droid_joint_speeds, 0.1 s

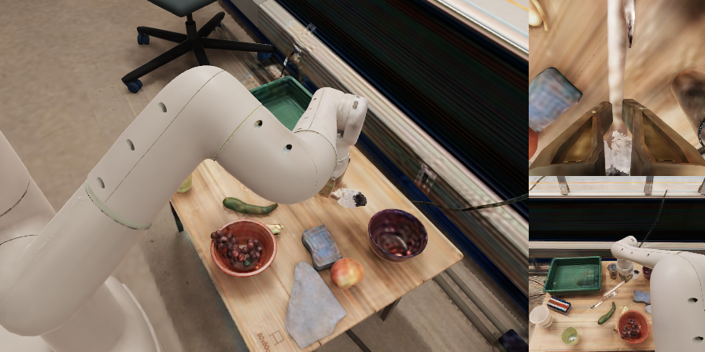R joints 3 52 34 67 -28 71 -89, 656 -87 79, -2 -2 -100, 79 61 -3, 19. Camera 168 -568 917, 35 55 -76, 85 -53 0

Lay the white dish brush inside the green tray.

[0.01, -0.12, 0.08, 0.05, -0.03, 0.13, -0.61, 1.00]
